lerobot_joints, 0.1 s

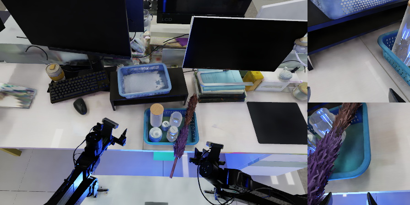R joints 72 26 24 -46 45 61, 170 -198 107, 81 20 -55, 1 -94 -33, 39. L joints -15 42 13 9 9 5, 275 200 117, 84 -40 -37, -43 -90 -2, 88. Camera -88 29 953, 52 0 -85, 2 -100 2
{"right_j1.pos": 71.9, "right_j2.pos": 25.5, "right_j3.pos": 24.1, "right_j4.pos": -46.1, "right_j5.pos": 45.5, "right_j6.pos": 61.1, "right_grip.pos": 44, "left_j1.pos": -14.8, "left_j2.pos": 42.4, "left_j3.pos": 13.3, "left_j4.pos": 8.8, "left_j5.pos": 9.0, "left_j6.pos": 5.0, "left_grip.pos": 100}

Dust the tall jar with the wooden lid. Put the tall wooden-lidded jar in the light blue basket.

{"right_j1.pos": 80.1, "right_j2.pos": 31.4, "right_j3.pos": 28.7, "right_j4.pos": -53.5, "right_j5.pos": 44.9, "right_j6.pos": 80.4, "right_grip.pos": 44, "left_j1.pos": -16.2, "left_j2.pos": 51.3, "left_j3.pos": 18.9, "left_j4.pos": 11.3, "left_j5.pos": 17.4, "left_j6.pos": 8.5, "left_grip.pos": 100}
